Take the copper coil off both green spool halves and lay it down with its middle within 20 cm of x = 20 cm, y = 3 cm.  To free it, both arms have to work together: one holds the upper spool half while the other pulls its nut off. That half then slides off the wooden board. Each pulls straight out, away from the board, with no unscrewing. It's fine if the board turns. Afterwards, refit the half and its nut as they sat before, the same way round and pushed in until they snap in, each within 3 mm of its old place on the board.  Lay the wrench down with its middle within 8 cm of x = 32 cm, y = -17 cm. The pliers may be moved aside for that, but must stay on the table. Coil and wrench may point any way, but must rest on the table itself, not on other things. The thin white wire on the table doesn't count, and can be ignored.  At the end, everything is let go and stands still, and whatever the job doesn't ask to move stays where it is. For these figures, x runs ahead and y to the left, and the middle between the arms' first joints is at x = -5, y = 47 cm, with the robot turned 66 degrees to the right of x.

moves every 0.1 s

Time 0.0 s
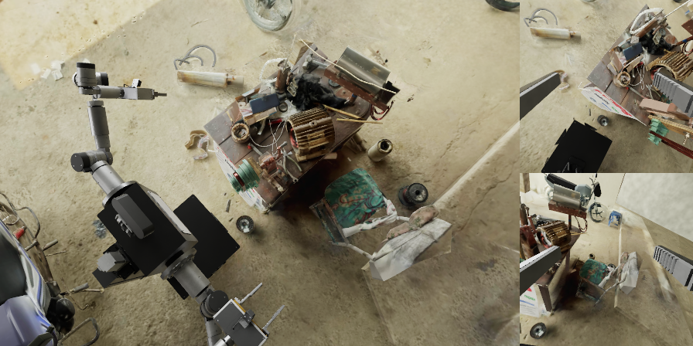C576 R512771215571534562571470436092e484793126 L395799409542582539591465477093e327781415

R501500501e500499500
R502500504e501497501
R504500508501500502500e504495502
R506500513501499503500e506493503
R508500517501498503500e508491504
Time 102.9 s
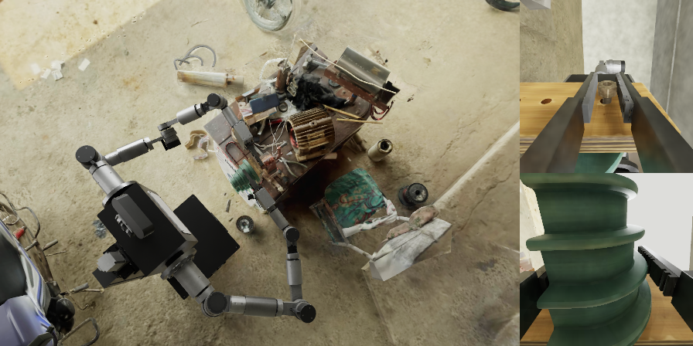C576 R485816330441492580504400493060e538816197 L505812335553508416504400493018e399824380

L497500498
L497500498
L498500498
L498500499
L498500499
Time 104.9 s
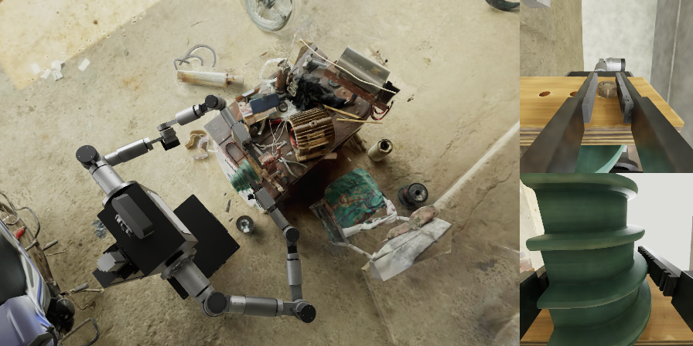C576 R485816330441492580504400493060e538816197 L503812334553508416504400493018e398827381

hold
R500500500500500500522 L500500500500500500516
R500500500500500500522 L500500500500500500516
R500500500500500500518 L500500500500500500512
R499500500500499499505
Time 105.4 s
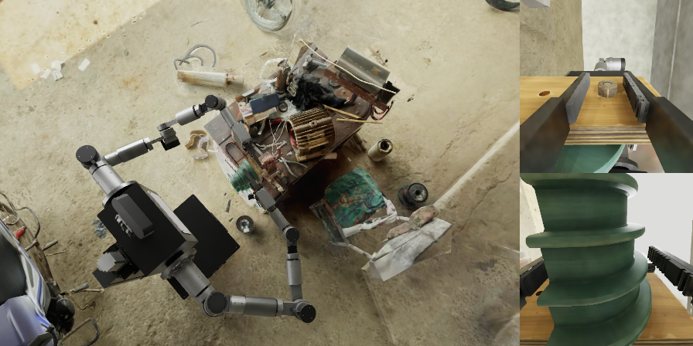C576 R485816330441492580504400493081e538816196 L503812334553508416504400493033e398827381

hold
hold
hold
R504500495 L501500503
R507501491 L501499506
R509502489 L500499507
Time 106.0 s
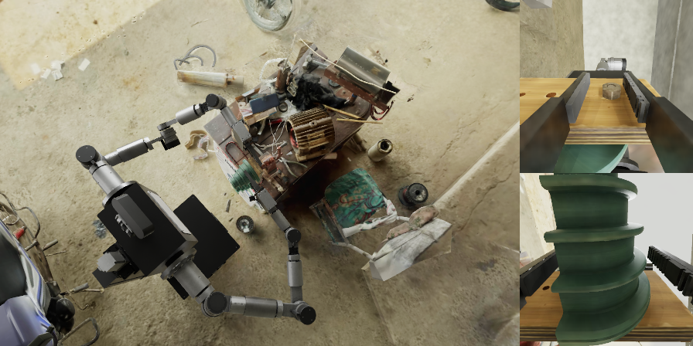C576 R487817328440493580503400493081e538815195 L503813335553509416504400493033e398826381

R506501492 L500499505
R506501492 L498499507500500500532
R508501489 L496498509500500500532
R509501488 L496497510500500500522
R509500489 L496497510500500500509
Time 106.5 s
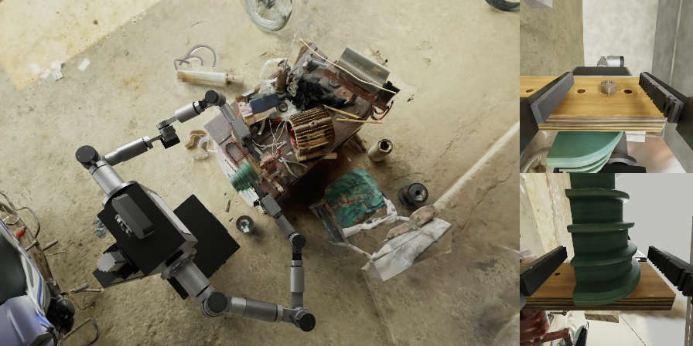C576 R491817322440493580503400493081e538815189 L502812339553509415504400493065e398824382

R508500489 L495498510
R508501489 L495498510
R507501490 L496498509
R505500493 L497498506
R506496494 L496495506
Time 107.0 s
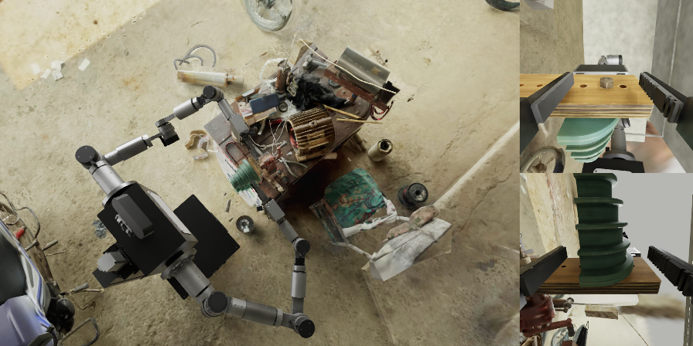C576 R494817317440493580503400493081e537814185 L500811343553509415505400493065e396823385

R506493492 L494492508
R506492491 L493491509
R507492492 L493491508
R507492492 L493490508
R506492491 L493490508
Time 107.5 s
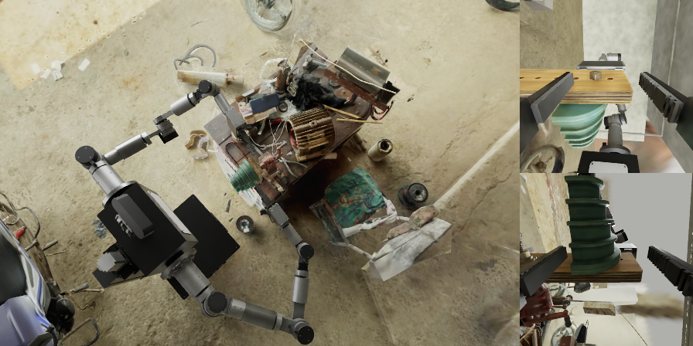C576 R498813313441493580503400493081e536811181 L496806347553509415505400493065e395822387

R506492492 L494492507
R503496496 L497496504
hold
hold
hold
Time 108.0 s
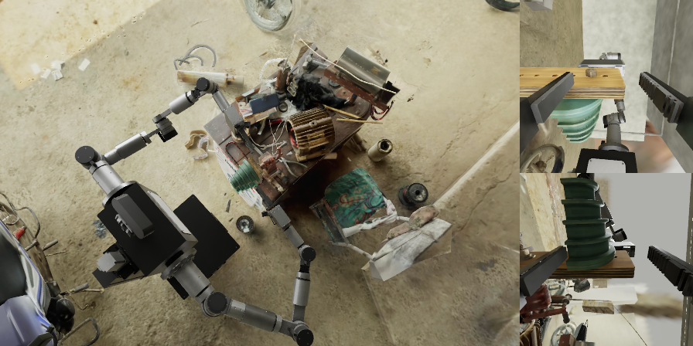C576 R499812312441493580503400493081e536810179 L495805349553509415504400493065e394821389

hold
hold
hold
hold
hold
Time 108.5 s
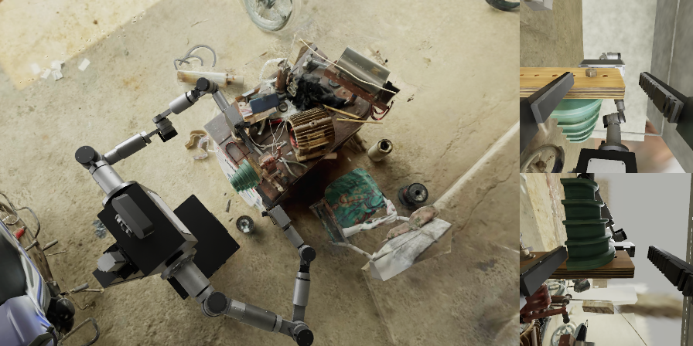C576 R499812312441493580503400493081e536810179 L495805349553509415504400493065e394821389

hold
hold
hold
hold
hold
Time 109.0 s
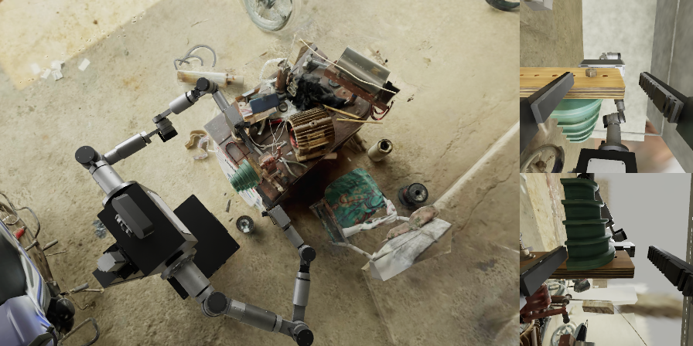C576 R499812312441493580503400493081e536810179 L495805349553509415504400493065e394821389

done
